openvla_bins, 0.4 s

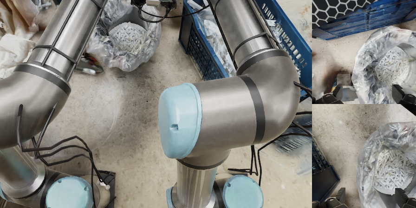R -9 -319 905, -4 32 95, -100 -9 -1, 88. L -218 -352 868, -5 33 94, 99 11 1, 87. Camera 978, -1 -32 -95

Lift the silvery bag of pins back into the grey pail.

128 128 129 128 128 128 255 128 129 129 128 128 128 255
